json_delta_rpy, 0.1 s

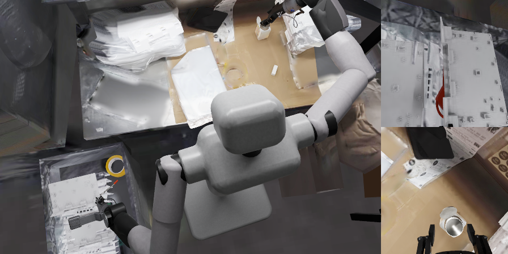R 530 -334 155, 32 26 -91, 63 -77 0, 53. L 26 592 -140, 31 41 -86, 95 -5 31, 7. Camera -113 200 1357, 23 -7 -97, -30 -95 0

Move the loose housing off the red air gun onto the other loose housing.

{"right": {"grip": 0.77}, "left": {"position": {"x": -23.5, "y": -7.5, "z": 0.1}, "rotation": {"roll": 0.1, "pitch": 1.6, "yaw": 0.1}, "grip": 0.00}}
